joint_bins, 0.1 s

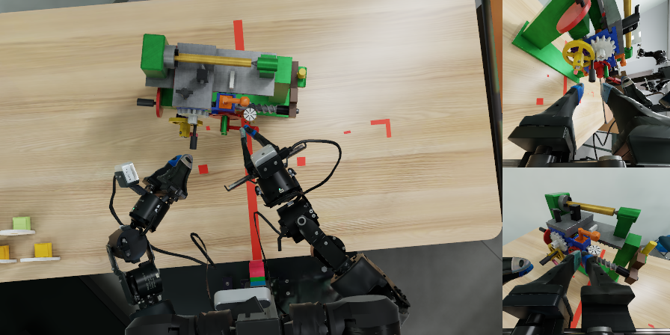R joints 2 18 -37 103 14 -14 -14, 349 -2 240, 89 41 -19, 42 -91 -1, 0. L joints 13 -5 -17 97 -70 -16 51, 310 119 188, 78 -57 -26, -7 -50 87, 29. Camera 175 0 1470, 8 -1 -100, -9 -100 0

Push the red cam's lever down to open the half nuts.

127 129 129 128 129 129 130 0 128 128 128 128 128 128 128 80
